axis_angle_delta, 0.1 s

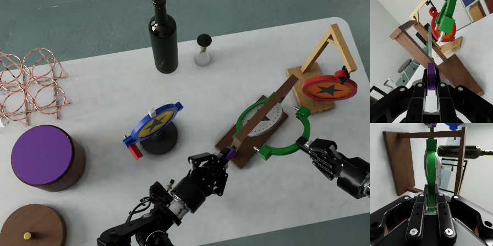R 365 -264 193, 71 50 -50, 40 30 87, 13. L 378 -94 129, 62 -78 -7, -63 -45 -63, 14. Camera 202 34 1011, 29 -4 -96, -14 -99 0

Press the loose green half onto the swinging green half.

right position: 0.5 0.4 -0.2; rotation: 0.03 -0.01 -1.00 0.5; gripper: 0.0
left position: 0.1 0.1 -0.1; rotation: 0.62 -0.79 0.01 9.4; gripper: 0.0
